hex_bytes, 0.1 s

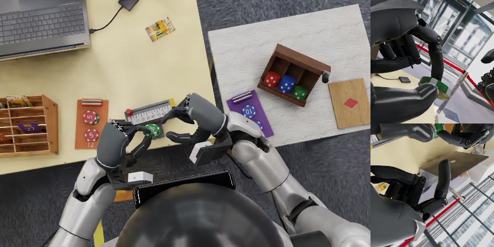R -42 935 145, -93 30 -20, -35 -59 73, 26, tips 47 113 104, 42 140 121, 16 103 60, 2 115 66, -20 114 63. L -87 978 138, 79 40 47, 2 75 -66, 6, tips 58 -130 93, 44 -139 106, 21 -111 51, 1 -118 56, -19 -119 54. Camera 1260, 0 99 16, 100 0 0

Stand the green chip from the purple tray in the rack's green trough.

7FB80180B8078017F9BB780080080080080080080080080080080080080080080086379C7C88AA91A6EDFFF800800800800800800800800800800800800800800800
